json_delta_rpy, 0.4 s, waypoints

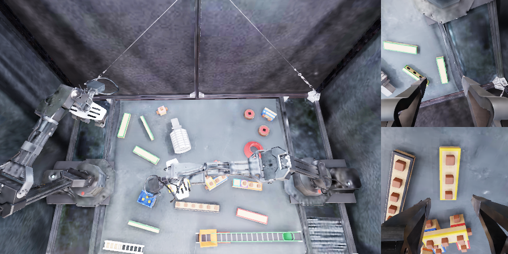R -13 78 70, 0 -1 -100, 94 33 0, 55. L 189 402 235, 0 0 -100, 34 94 0, 56. Camera -188 18 1056, 40 2 -92, 0 -100 -2

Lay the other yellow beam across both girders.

{"right": {"position": {"x": -2.5, "y": 7.2, "z": -6.2}, "rotation": {"roll": 1.0, "pitch": 0.1, "yaw": -3.3}, "grip": 0.94}, "left": {"position": {"x": 0.0, "y": 0.0, "z": -0.1}, "rotation": {"roll": 0.0, "pitch": 0.1, "yaw": 0.0}, "grip": 0.95}}
